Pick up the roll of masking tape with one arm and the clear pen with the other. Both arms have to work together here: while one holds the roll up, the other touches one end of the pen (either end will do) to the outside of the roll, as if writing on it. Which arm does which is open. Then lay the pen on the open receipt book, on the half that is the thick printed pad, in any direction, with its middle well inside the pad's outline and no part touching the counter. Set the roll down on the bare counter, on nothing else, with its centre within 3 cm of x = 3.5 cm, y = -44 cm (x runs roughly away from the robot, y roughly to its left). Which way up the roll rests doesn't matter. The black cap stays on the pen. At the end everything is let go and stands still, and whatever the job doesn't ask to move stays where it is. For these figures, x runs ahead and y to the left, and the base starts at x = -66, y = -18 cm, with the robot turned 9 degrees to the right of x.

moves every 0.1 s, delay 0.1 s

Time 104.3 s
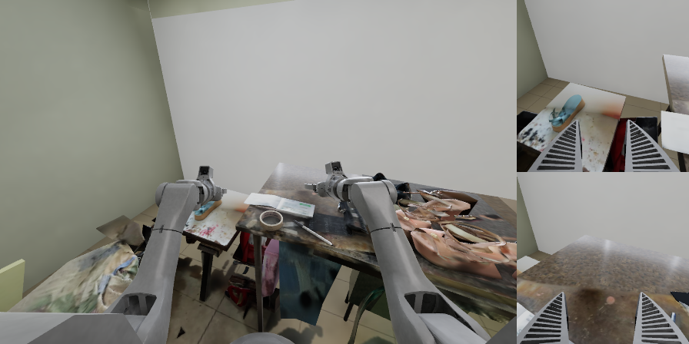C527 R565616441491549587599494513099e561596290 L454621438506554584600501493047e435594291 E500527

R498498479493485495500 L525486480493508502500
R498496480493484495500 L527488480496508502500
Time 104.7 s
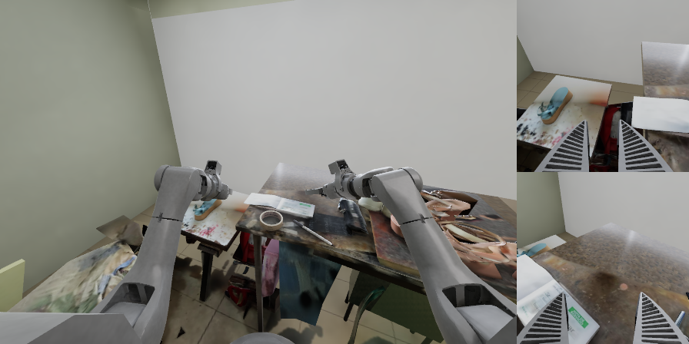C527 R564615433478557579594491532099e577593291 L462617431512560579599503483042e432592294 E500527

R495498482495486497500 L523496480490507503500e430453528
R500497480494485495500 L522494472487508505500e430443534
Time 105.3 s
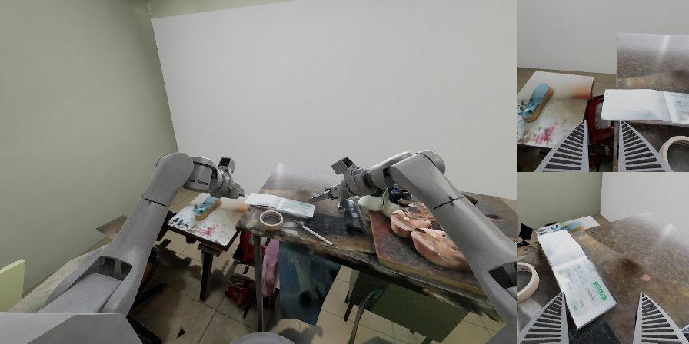C527 R559616419460570559577491563099e597582293 L479616422521568570595501470042e417579304 E500527

R498497470492490494500 L521501458485509507500e453412536
R499498469492494493500 L508503465486505507500e461415532
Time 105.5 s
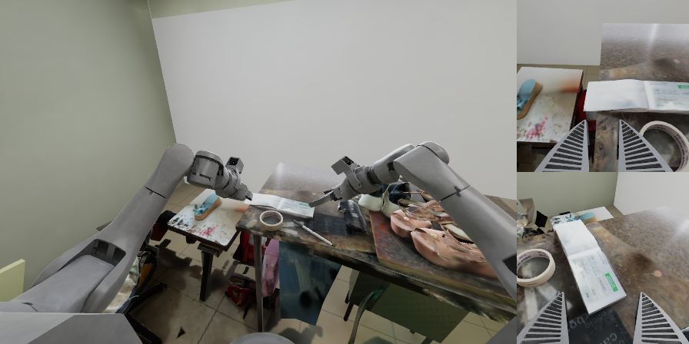C527 R559616412458575551572492569099e601578294 L489616415526573563592501461042e411568309 E500527

R496500470492495494500 L495503477489501506500e474431524
R495501471492497495500 L492497493494500505500e490454516
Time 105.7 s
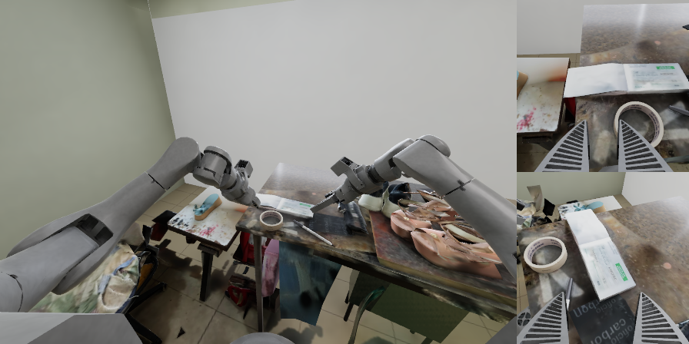C527 R557617405460580545569494572099e604575295 L491620406524581554591501458042e407556314 E500527

R495502469492499494500 L504494499497502502500
R494503468492499494500 L514499495497503501500
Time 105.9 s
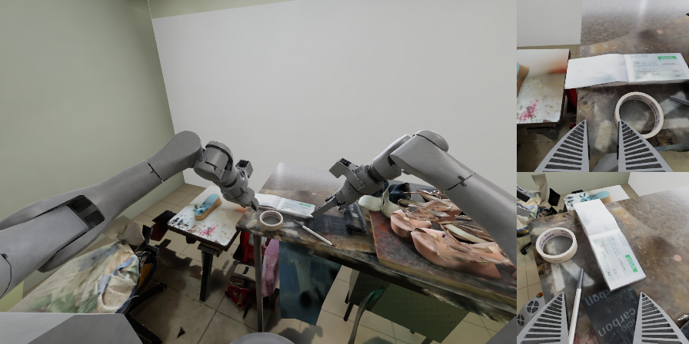C527 R556618399463584539568496573099e606572296 L491619406524582552590501457042e407550317 E500527

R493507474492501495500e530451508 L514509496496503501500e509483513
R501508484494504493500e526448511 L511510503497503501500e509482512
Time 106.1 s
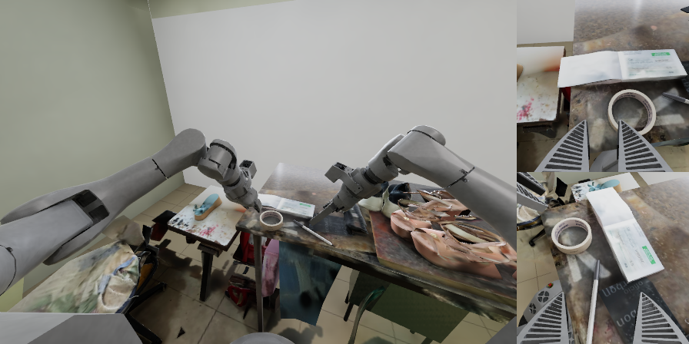C527 R552621392464587533566499575099e609566297 L495623403524585547588501453042e408548319 E500527

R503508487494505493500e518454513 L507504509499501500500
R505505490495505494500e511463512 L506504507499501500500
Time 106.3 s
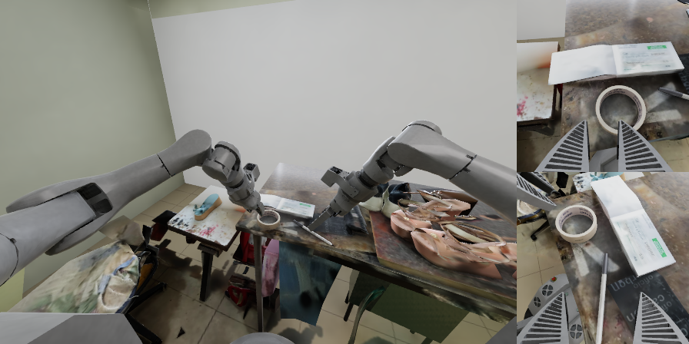C527 R551626387468590529567501574099e613559299 L496624404525585546588501452042e410546321 E500527

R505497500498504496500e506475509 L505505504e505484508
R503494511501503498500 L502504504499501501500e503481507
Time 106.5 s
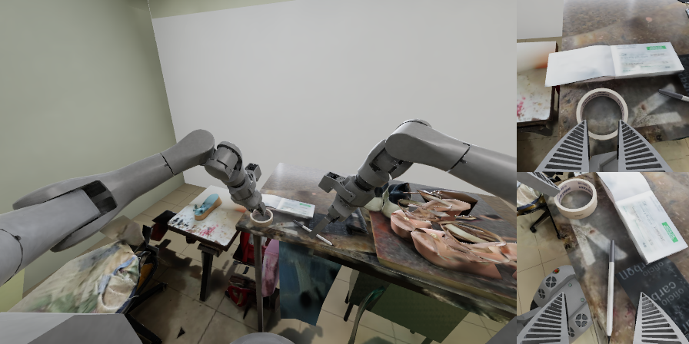C527 R552626386472592527569500572099e614555300 L498627403525586544587500451042e411543322 E500527

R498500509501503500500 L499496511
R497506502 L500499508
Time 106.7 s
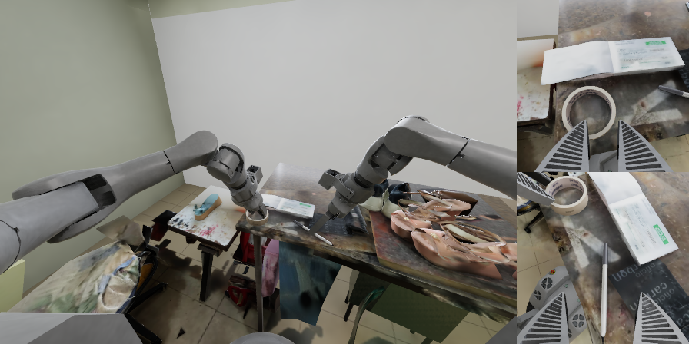C527 R552626388473592528571499571099e613554301 L498626405525586544587500451042e411541323 E500527

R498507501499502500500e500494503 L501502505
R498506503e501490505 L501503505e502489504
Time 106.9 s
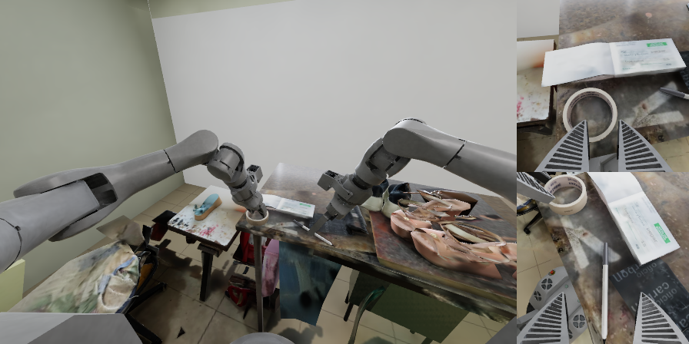C527 R552630386473593526571501570099e613554302 L498627405525586544587500451042e412541323 E500527

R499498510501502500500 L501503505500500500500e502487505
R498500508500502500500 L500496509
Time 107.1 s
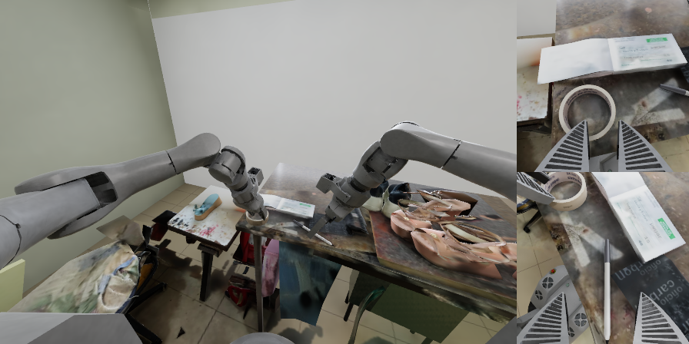C527 R552629388474592528573500569099e613553303 L498629405525587543587500450042e412539324 E500527

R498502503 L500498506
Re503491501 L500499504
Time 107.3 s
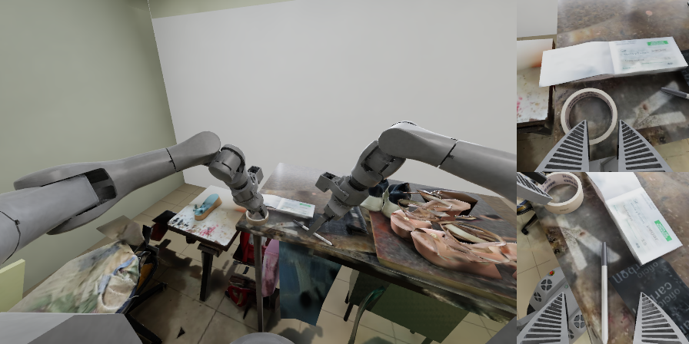C527 R551630389474593527573500568099e613553303 L499628406525586544587500450042e412538324 E500527

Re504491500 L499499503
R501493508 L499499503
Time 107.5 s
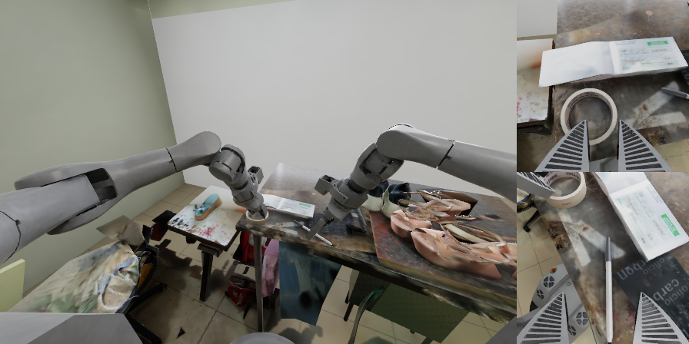C527 R551631388474593526573501569099e613552303 L499628406525586544587500450042e412538324 E500527

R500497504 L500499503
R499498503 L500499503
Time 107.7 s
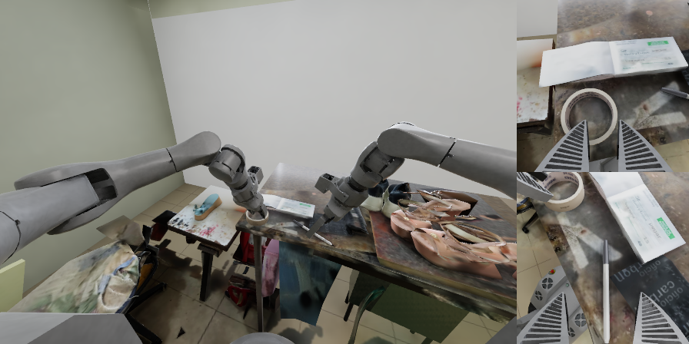C527 R551630388474593527573501568099e613551303 L499628406525586544587500450042e412538324 E500527

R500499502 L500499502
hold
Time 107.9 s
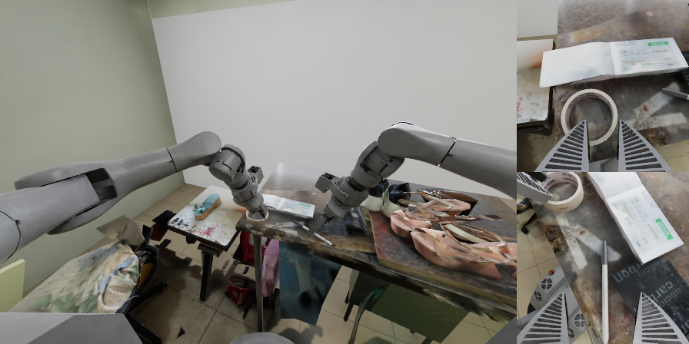C527 R552630389474593527573500568099e613551303 L499628406525586544587500450042e412538324 E500527

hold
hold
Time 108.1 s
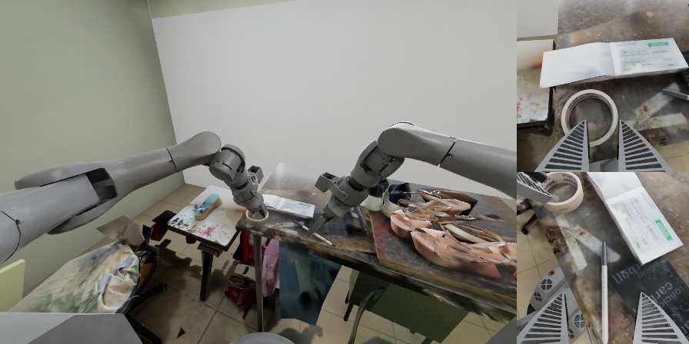C527 R551630389474593527573500568099e613551303 L499628406525586544587500451042e412538324 E500527

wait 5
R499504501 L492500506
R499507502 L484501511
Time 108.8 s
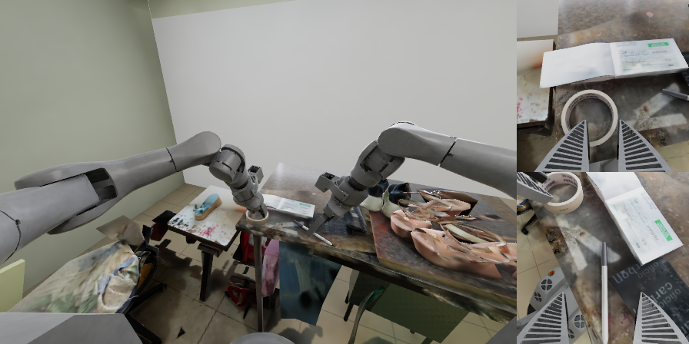C527 R551630389474593527573501568099e613551303 L498628408525586544587500451042e412538324 E500527

R499510503 L474502515
R499513503e502495500 L471501516499500500500
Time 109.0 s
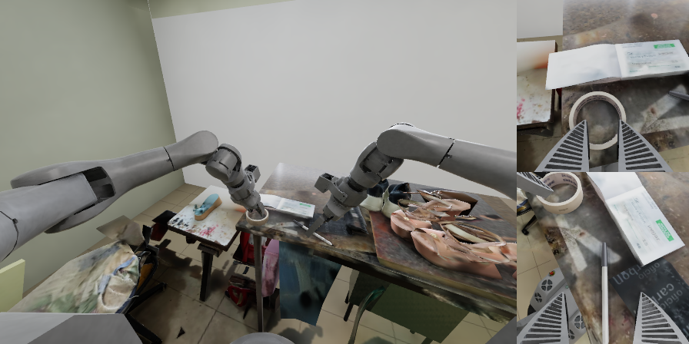C527 R551631389474593527573501568099e613551303 L495628410525586544587500451042e411537324 E500527

R499512502e503493501 L473501515
R500500510 L483507513
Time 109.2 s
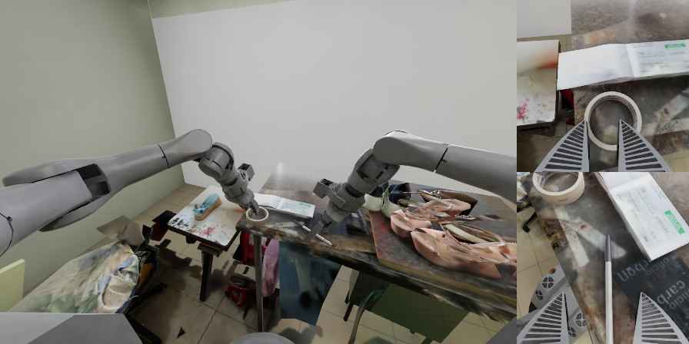C527 R550635389474593526573501568099e613551303 L488629414525586544587500451042e410536323 E500527

R500503506 L492512511
R500505503 L498513508e508496505
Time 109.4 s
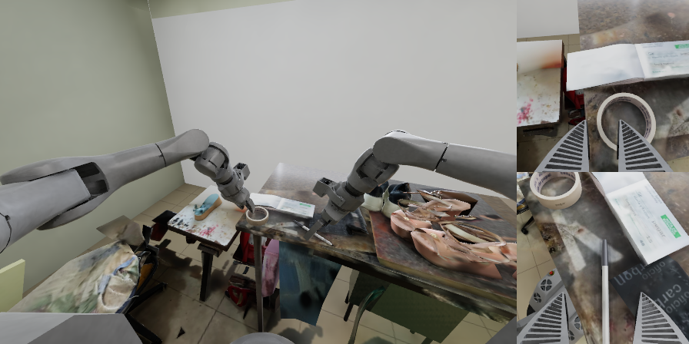C527 R550635390474593527573501568099e613550304 L486631416525586544587500451042e411535324 E500527

R500505502 L500508506e506495504
R500505501e502493501 L501502508
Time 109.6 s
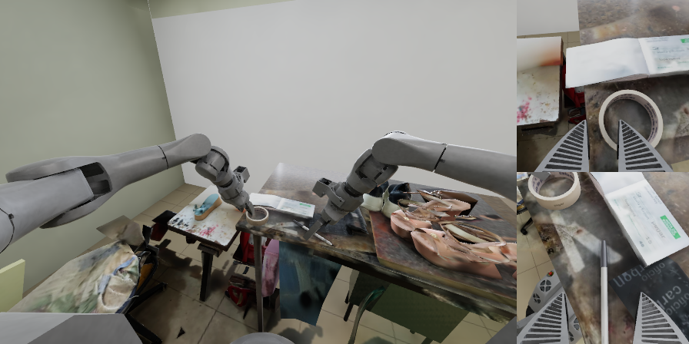C527 R550636390474593527573501568099e613550304 L486634417525587543587500451042e412535324 E500527

R501505501e503491501 L502505505
R501495508 L503507503
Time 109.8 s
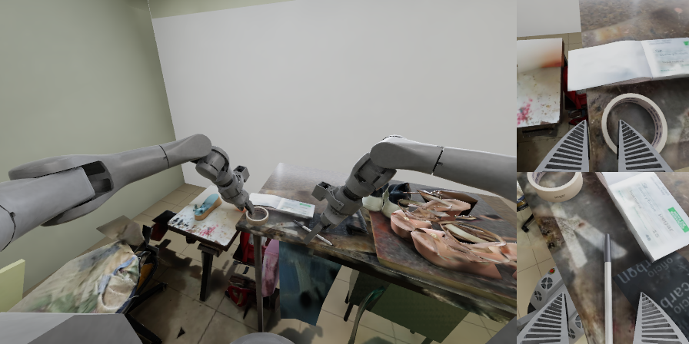C527 R550639389474593526573501568099e613549304 L486634419525586544587500451042e412534325 E500527

R500498504 L503506502
R500501501 L503507501
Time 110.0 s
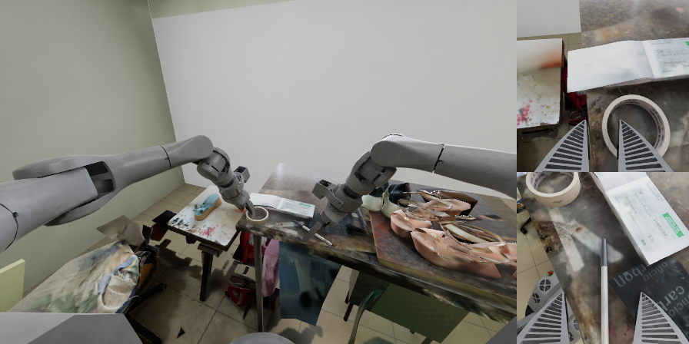C527 R550638390474593527573501568099e614548304 L486635420525586544587500451042e413535325 E500527

L502506500
R500502501 L501506500
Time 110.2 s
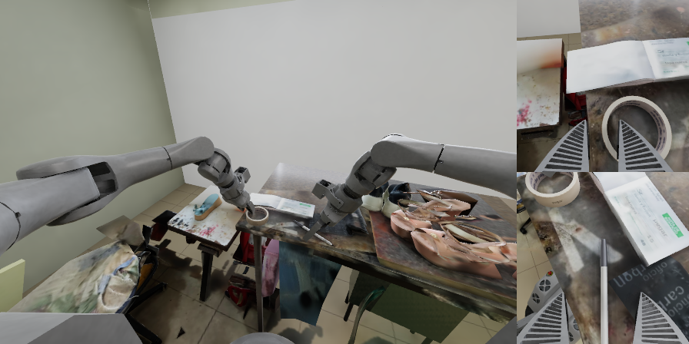C527 R550638391474593527573501568099e614548304 L487636420525586544587500451042e414535326 E500527

R499503501e501493502 L501505500
R499503501e501493502 L501504499
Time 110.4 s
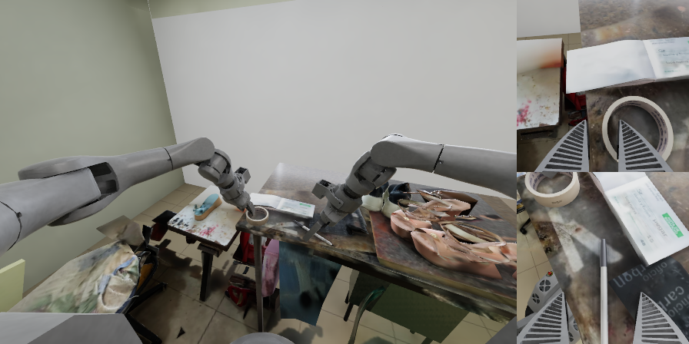C527 R550639390474593526573501568099e614547304 L487637421525586544587500451042e414535326 E500527

R500496506 L501503499
R500498503 L501503499
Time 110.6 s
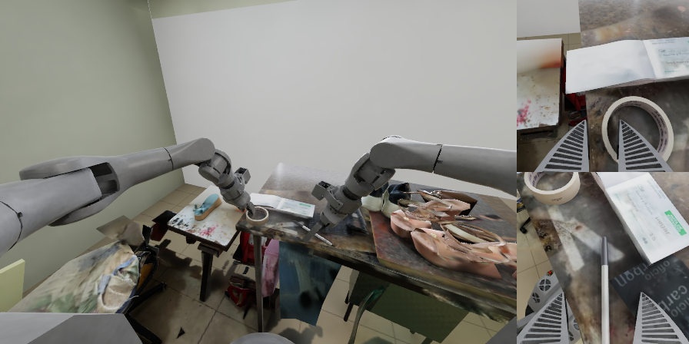C527 R550638391474593527573501568099e614546304 L487637421525586544587500451042e415535326 E500527

L501503498
L501502499
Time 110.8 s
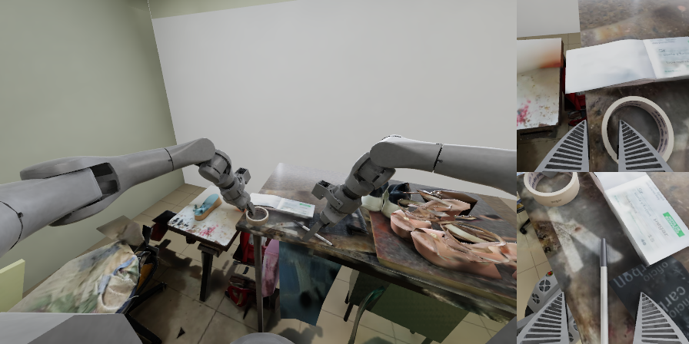C527 R550638391474593527573501568099e614546304 L487637420525586544587500451042e415535326 E500527

hold
hold
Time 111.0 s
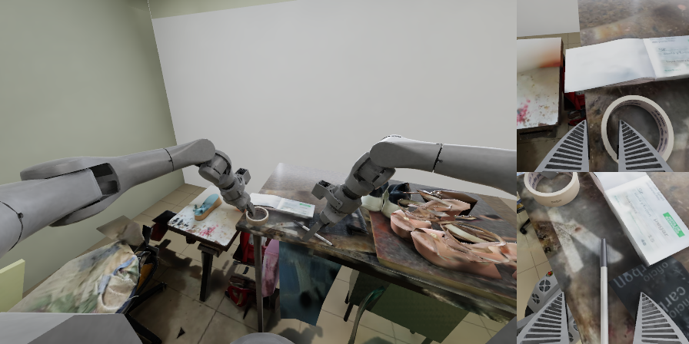C527 R550638391474593527573501568099e614546304 L487637420525586544587500451042e415535326 E500527

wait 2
R501501500500500500460 L500500500499500500460
R501502500500500500460 L500500500499500500460
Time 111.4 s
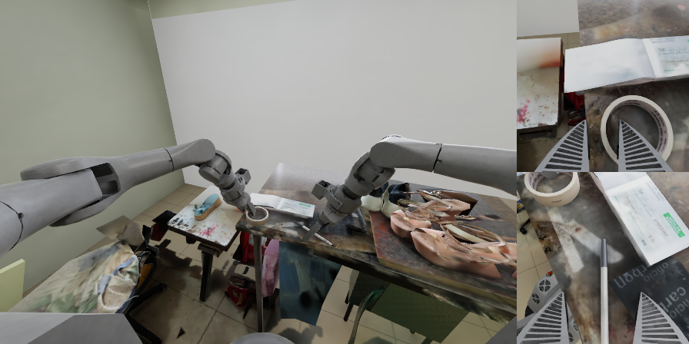C527 R550638391474593527573501568080e614546305 L487637420525586544587499451021e415535326 E500527

R500502501500500500460 L499500500500501501479
R500502500500500500460 L499500500500501501492
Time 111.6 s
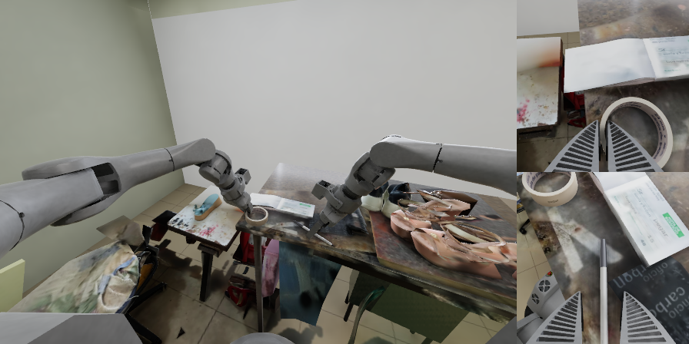C527 R550638391474593527573500568046e614546305 L487637420525586543587500451009e415535326 E500527

R500492500500500500460 L500492500500500500492
R500483499500500500479 L500483500500500500492
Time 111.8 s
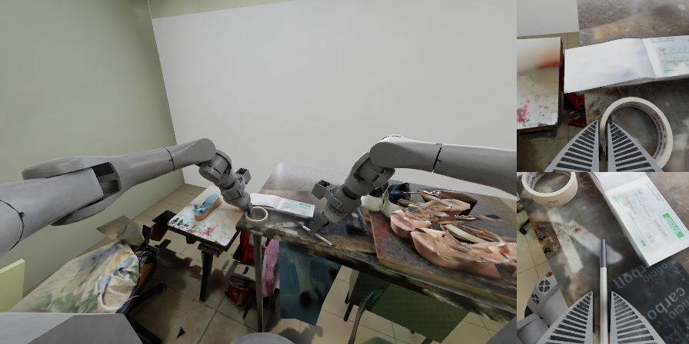C527 R550638391474593527573500568006e614546305 L487637420525587543587500450009e415535326 E500527

R495468499500496500494 L506470500
R490458500500492500494 L511462500
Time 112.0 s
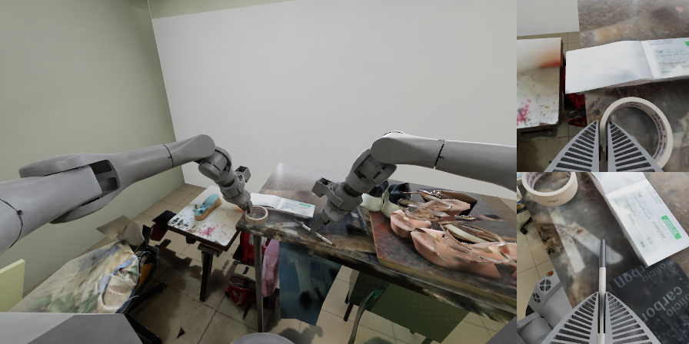C527 R549633390473593526572501570006e614544305 L487632420525587543587500451009e415533326 E500527

R484460502501488500494 L522464498
R480467502502486500494e496474512 L531470496
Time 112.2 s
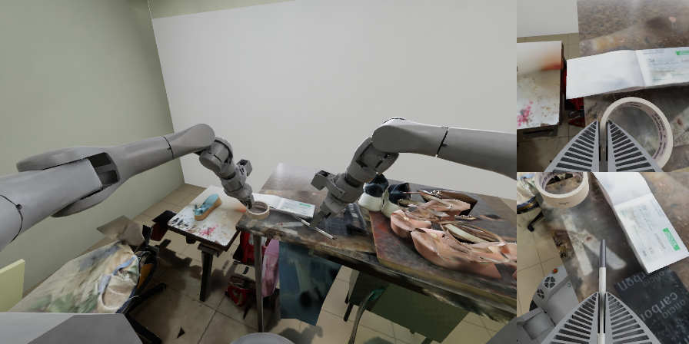C527 R546624390471593524566501575006e613540307 L491625419524587543587500451009e416530327 E500527

R483479499501488499494e497477509 L530478495
R485476507502491500494 L523484497
